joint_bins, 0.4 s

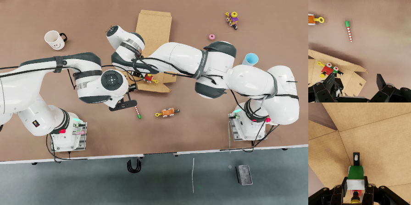R joints 83 57 -31 -65 25 94 -12, 278 70 73, -17 -33 -93, 91 -41 -2, 38. L joints -56 -27 -28 -156 4 131 88, 108 165 220, 26 5 -97, -16 99 1, 89. Camera -255 16 1139, 31 0 -95, -6 -100 -1

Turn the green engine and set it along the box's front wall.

128 132 129 130 128 129 127 0 128 128 128 128 128 128 128 255
